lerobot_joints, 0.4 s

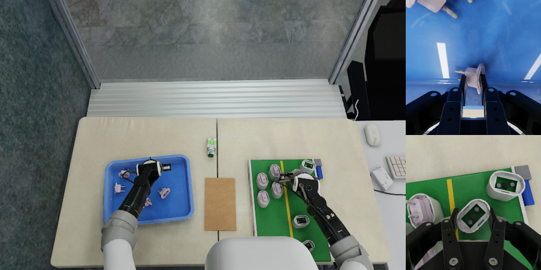R joints -30 -26 36 -74 45 33 52, 505 -299 60, 53 -8 -85, -16 -99 0, 50. L joints -48 16 -52 -42 147 -25 48, 560 245 27, 43 5 -90, -11 99 0, 20. Camera 4 50 1266, 50 0 -87, -2 -100 -1
{"right_j1.pos": -29.7, "right_j2.pos": -25.9, "right_j3.pos": 36.1, "right_j4.pos": -74.2, "right_j5.pos": 45.4, "right_j6.pos": 32.8, "right_j7.pos": 52.2, "right_grip.pos": 56, "left_j1.pos": -47.7, "left_j2.pos": 16.4, "left_j3.pos": -51.6, "left_j4.pos": -42.0, "left_j5.pos": 147.5, "left_j6.pos": -25.4, "left_j7.pos": 48.1, "left_grip.pos": 23}

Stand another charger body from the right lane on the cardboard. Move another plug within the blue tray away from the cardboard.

{"right_j1.pos": -29.8, "right_j2.pos": -25.9, "right_j3.pos": 36.3, "right_j4.pos": -74.3, "right_j5.pos": 45.7, "right_j6.pos": 33.2, "right_j7.pos": 52.4, "right_grip.pos": 24, "left_j1.pos": -47.5, "left_j2.pos": 16.3, "left_j3.pos": -52.0, "left_j4.pos": -42.3, "left_j5.pos": 147.8, "left_j6.pos": -25.7, "left_j7.pos": 48.0, "left_grip.pos": 5}
